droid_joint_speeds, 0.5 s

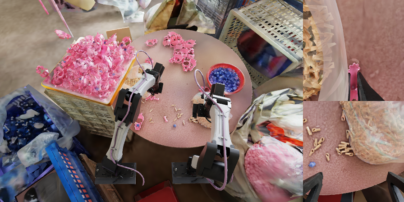R joints -17 77 59 -58 -3 -10, 261 -269 139, 25 -2 -97, -10 -99 -1, 89. L joints -25 139 114 -52 -3 -12, 474 -12 24, 22 -5 -97, -22 -97 0, 9. Camera -101 -11 975, 47 2 -88, -1 -100 -2

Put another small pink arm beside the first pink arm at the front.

[0.00, 0.00, 0.00, 0.00, 0.00, 0.00, 0.00, -0.02, 0.01, 0.04, -0.04, -0.01, -0.01, 0.96]
